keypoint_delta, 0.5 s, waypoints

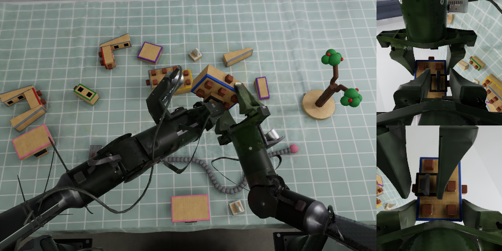R 89 590 306, -29 -4 96, 47 -87 11, 63. L 52 584 268, 68 46 57, -49 86 -11, 31. Camera 856, 0 93 38, 100 0 0

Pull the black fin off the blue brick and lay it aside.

R500500500520463504481535495 L501498501515472504485526497
